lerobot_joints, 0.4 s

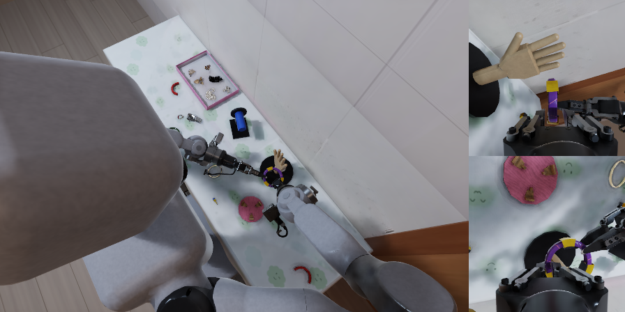R joints -139 -55 68 114 -33 -5 -23, 404 -44 133, 28 37 -89, -14 93 34, 9. L joints 66 -44 14 -96 -97 7 27, 375 16 136, 55 -83 -11, -19 -25 95, 27. Camera 107 -174 1105, 21 31 -93, 83 -56 0
{"right_j1.pos": -138.9, "right_j2.pos": -55.3, "right_j3.pos": 67.7, "right_j4.pos": 114.5, "right_j5.pos": -33.2, "right_j6.pos": -5.0, "right_j7.pos": -22.6, "right_grip.pos": 10, "left_j1.pos": 65.9, "left_j2.pos": -44.5, "left_j3.pos": 14.4, "left_j4.pos": -96.4, "left_j5.pos": -96.7, "left_j6.pos": 7.1, "left_j7.pos": 27.2, "left_grip.pos": 31}

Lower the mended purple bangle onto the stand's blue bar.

{"right_j1.pos": -138.9, "right_j2.pos": -55.3, "right_j3.pos": 67.7, "right_j4.pos": 114.5, "right_j5.pos": -33.2, "right_j6.pos": -5.0, "right_j7.pos": -22.6, "right_grip.pos": 0, "left_j1.pos": 65.8, "left_j2.pos": -44.6, "left_j3.pos": 14.6, "left_j4.pos": -96.2, "left_j5.pos": -96.5, "left_j6.pos": 7.2, "left_j7.pos": 27.1, "left_grip.pos": 28}
